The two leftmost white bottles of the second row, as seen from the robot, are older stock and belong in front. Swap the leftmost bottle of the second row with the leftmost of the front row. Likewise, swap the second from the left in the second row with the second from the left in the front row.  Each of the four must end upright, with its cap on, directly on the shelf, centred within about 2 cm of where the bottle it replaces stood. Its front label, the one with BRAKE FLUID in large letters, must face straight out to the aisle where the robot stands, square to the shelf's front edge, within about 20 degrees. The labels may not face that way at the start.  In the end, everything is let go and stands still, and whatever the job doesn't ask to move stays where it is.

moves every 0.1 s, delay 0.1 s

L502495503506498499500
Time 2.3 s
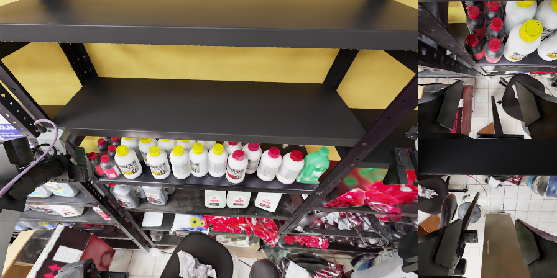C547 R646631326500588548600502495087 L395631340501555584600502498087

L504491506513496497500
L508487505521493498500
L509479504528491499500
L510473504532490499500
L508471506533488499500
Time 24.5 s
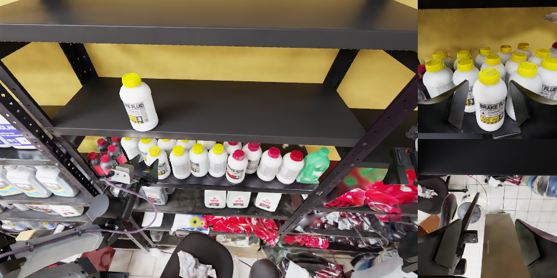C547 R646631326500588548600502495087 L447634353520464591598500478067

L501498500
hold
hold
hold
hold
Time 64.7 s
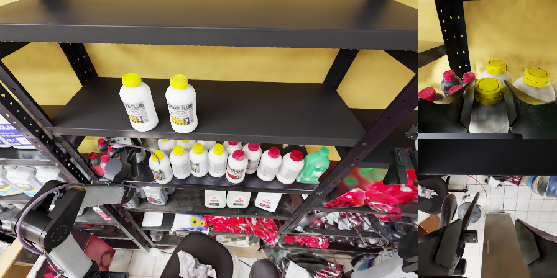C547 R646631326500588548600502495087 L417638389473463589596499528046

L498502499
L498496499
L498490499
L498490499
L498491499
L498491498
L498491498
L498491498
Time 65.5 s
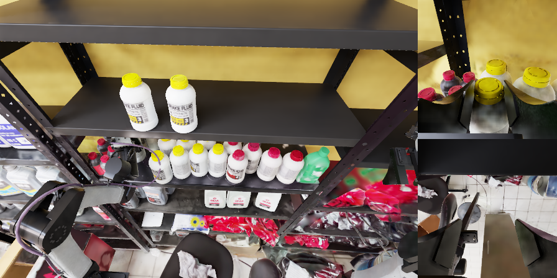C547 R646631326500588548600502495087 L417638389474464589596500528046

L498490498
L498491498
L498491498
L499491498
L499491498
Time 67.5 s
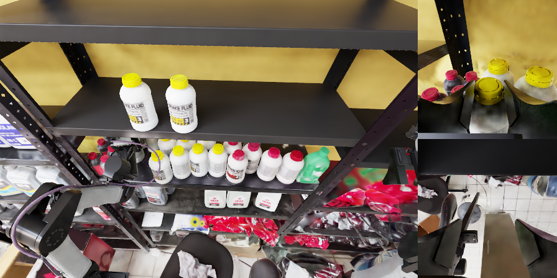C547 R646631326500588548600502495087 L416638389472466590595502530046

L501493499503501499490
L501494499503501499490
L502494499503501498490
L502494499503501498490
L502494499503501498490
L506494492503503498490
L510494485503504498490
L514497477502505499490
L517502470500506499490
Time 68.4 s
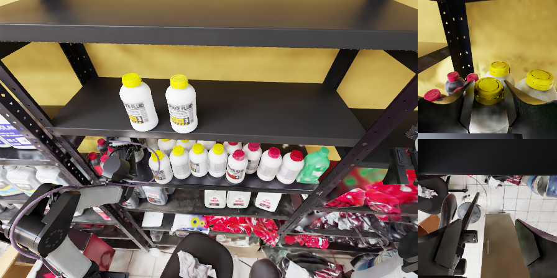C547 R646631326500588548600502495087 L417634386473463589596500529046

L521506465499508500490
L521508464498508501490
L518508461497507501490
L516507460496507502490
L510506458496505502490
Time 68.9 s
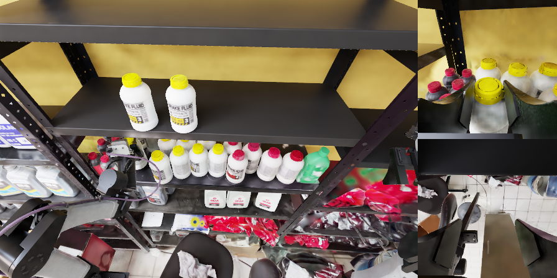C547 R646631326500588548600502495087 L424632373481462590598499520046

L505508459494503503490
L500514460492500505490
L498519462490498507490
L498522464488497508490
L498523465488497510490
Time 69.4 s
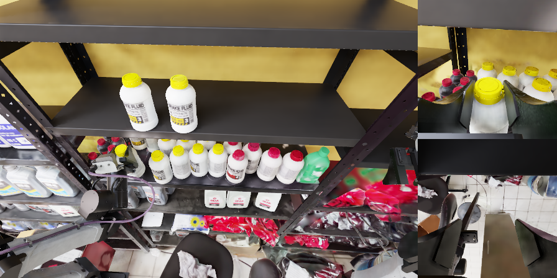C547 R646631326500588548600502495087 L424623353480458589598493519046

L498520467487497511490
L498518470487497512490
L501509475487497513490
L505503479487497515490
L509489488486497516490
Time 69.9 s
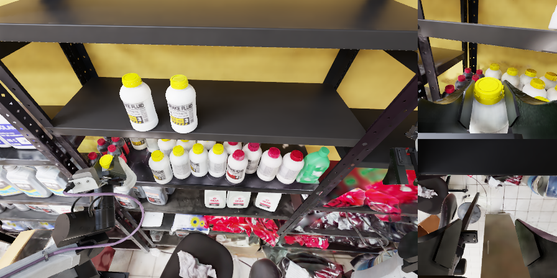C547 R646631326500588548600502495087 L420617339476459588597491522046

L511472495488498516490
L511455502491498515490
L512452506492499515490
L516455510490499517490
L520458513489500519490
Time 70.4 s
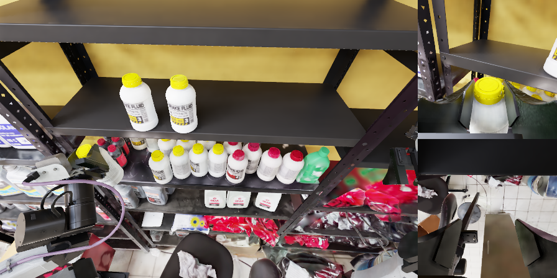C547 R646631326500588548600502495087 L414588333466461585594484530046

L524460516488500520490
L528462519488500522490
L530463521487500522490
L530462521488501522490
L530462523488501522490
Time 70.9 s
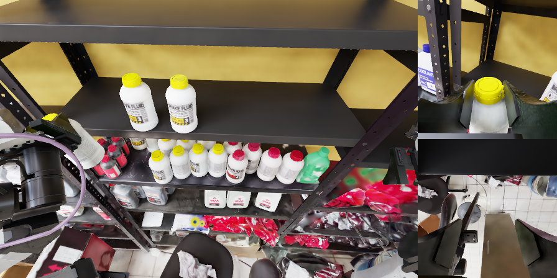C547 R646631326500588548600502495087 L412563332460462584592483536046

L531464526489501522490
L533472532490501521490
L534481540490501520490
L537497552490501520490
L540506560491502518490
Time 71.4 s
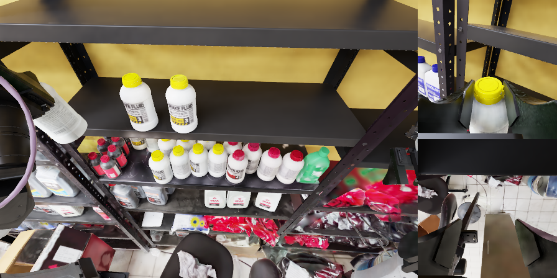C547 R646631326500588548600502495087 L408543335453462580588481543046

L543519567491504519490
L545522558491507518490
L545526559491508518490
L541526558491509516490
L536526559492508515490
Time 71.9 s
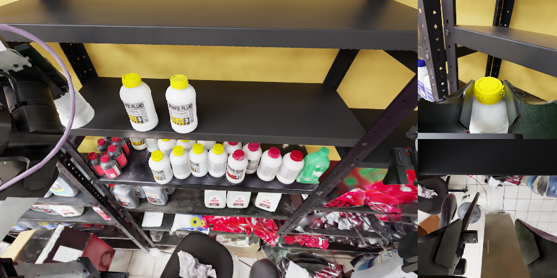C547 R646631326500588548600502495087 L410545347449462577586486550046

L536525553491509514490
L535528546492509513490
L532529540493509512490
L529527534493508511490
L529531533493508511490
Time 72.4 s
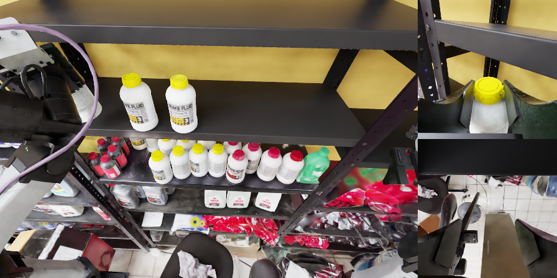C547 R646631326500588548600502495087 L411548355449462577585488551046

L530532530493509511490
L529532528493509511490
L526529525493508511490
L523524520494508510490
L521522517495508509490
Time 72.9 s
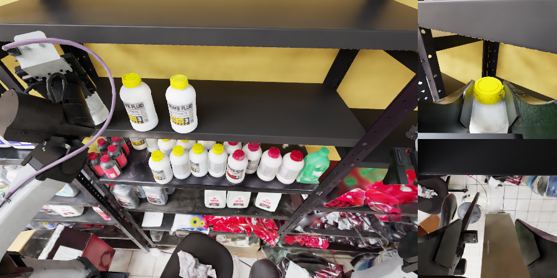C547 R646631326500588548600502495087 L413554359451463579586492550046

L520522516495508509490
L520520516495508509490
L520518517495508509490
L520517517495508509490
L520517517495508509490
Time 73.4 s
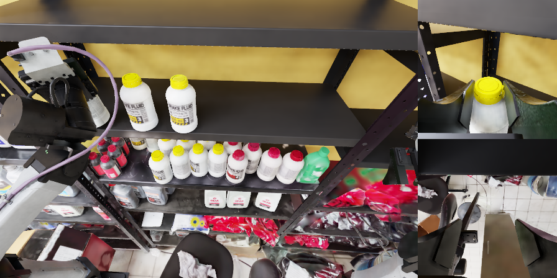C547 R646631326500588548600502495087 L413555359451463579586492550046

L520517517495508509490
L521516517495508509490
L519515516495507508490
L516511513495505507490
L511509510496503505490
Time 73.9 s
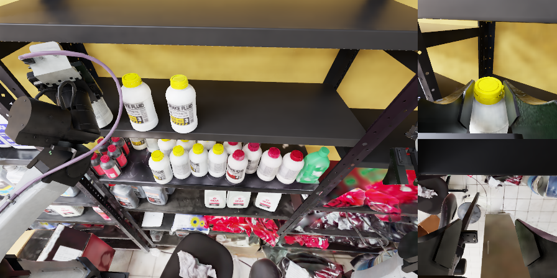C547 R646631326500588548600502495087 L416558361457462582589497546046

L507507507497502503490
L505506506497500502490
L503505505
L501504503
L501502502
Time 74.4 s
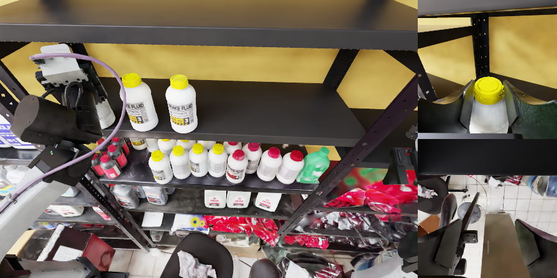C547 R646631326500588548600502495087 L418560363460463584590501544046

hold
L498499499
L498499499
L498499499
L498499499
L497499499
L497499499
L498499499
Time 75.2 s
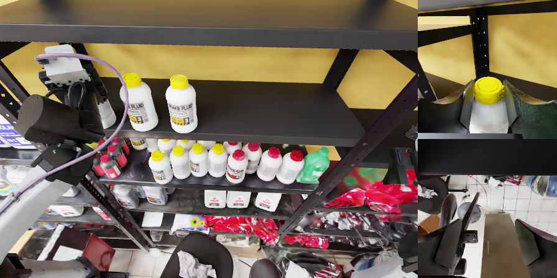C547 R646631326500588548600502495087 L418560363459463584590501544046

hold
hold
hold
hold
L499499499500500500530
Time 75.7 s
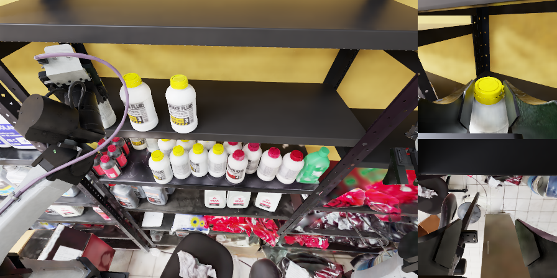C547 R646631326500588548600502495087 L418560363458464583589501545047

L499499499500500500530
L500499499500500500526
L503509504497501502500
L504514506495501504500
L504514506495501504500
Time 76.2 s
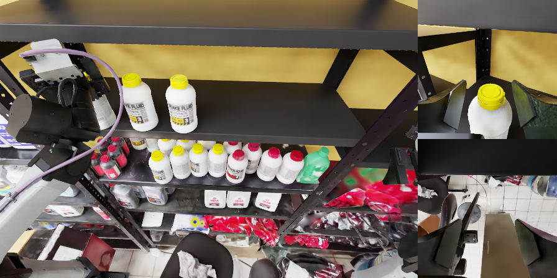C547 R646631326500588548600502495087 L417556361457460581589496545075

L505514506495501503500
L510517507495508503500
L514517507495514503500
L513513505497521501500
L509507502498525499500
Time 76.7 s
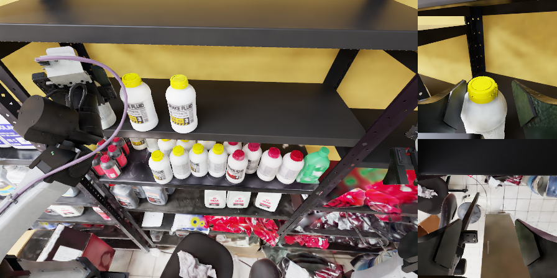C547 R646631326500588548600502495087 L421561364471463588594503533075

L508504500498528497500
L512505500498531497500
L516504500499532498500
L518503499499533498500
L518502497499533498500
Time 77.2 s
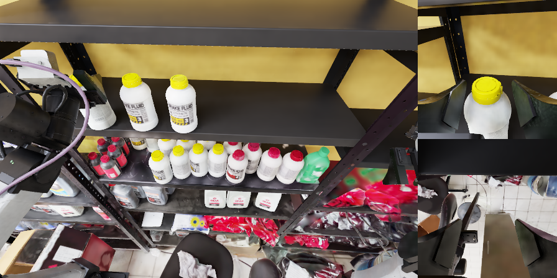C547 R646631326500588548600502495087 L420561363497464593600502504075

L517501495500533498500
L515499493500532497500
L514497491500531497500
L513495490501531497500
L512494489502530498500
